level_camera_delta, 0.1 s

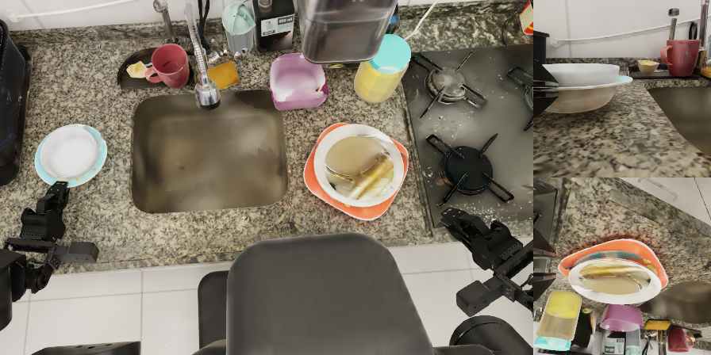R 367 825 188, -46 57 68, -32 -82 48, 13. L -463 907 276, 10 28 95, -3 96 -28, 3. Camera 957, 0 95 31, 100 0 0

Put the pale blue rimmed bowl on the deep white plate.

R500500500500500500499 L500491499506500500497
